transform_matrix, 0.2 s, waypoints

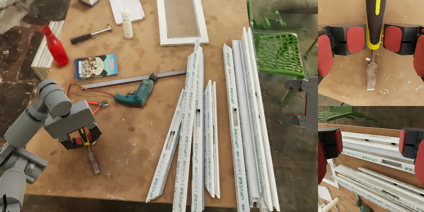R 572 -451 275, 54 0 -84, -84 -1 -54, 106. L 448 398 31, -2 -3 -100, 46 -89 2, 3. Camera 17 27 1205, 48 3 -88, 6 -100 -1
right matrix: 0.013 -0.842 0.539 0.572 -1.000 -0.012 0.004 -0.451 0.003 -0.539 -0.843 0.275; gripper: 0.106
left matrix: 0.886 0.463 -0.017 0.448 0.462 -0.886 -0.030 0.398 -0.029 0.019 -0.999 0.031; gripper: 0.003

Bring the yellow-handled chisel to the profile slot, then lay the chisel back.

right matrix: 0.018 -0.841 0.541 0.571 -1.000 -0.016 0.009 -0.449 0.001 -0.542 -0.841 0.273
left matrix: 0.914 0.395 0.090 0.473 0.403 -0.911 -0.085 0.378 0.049 0.114 -0.992 0.068; gripper: 0.000
